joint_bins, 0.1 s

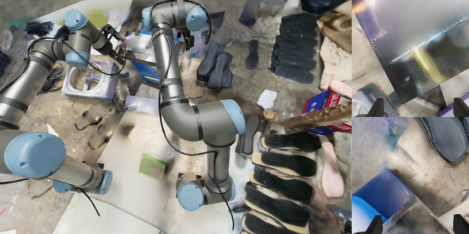R joints -74 -131 -43 -97 96 70, 764 -200 267, -5 6 -100, -81 -59 0, 87. L joints -89 -110 -84 -69 84 38, 663 152 239, 15 -12 -98, -61 -79 0, 87. Camera 190 -261 980, 22 8 -97, 11 -99 -5

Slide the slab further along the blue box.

128 129 128 128 127 128 255 128 130 124 131 128 121 254
